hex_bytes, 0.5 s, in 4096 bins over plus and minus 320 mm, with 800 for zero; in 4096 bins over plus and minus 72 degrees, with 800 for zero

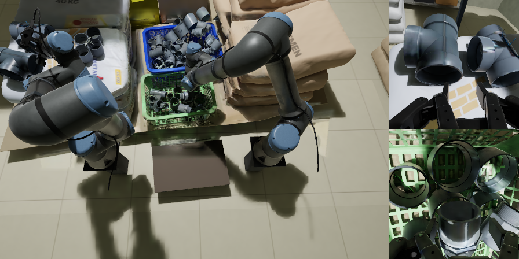R -19 1148 673, -9 93 -35, 12 -34 -93, 76. L -683 783 670, -73 60 34, 24 -25 94, 42. Camera 1256, 1 93 36, 100 -1 0

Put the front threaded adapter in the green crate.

7F181A5697F185480B3C2800800800800800800859
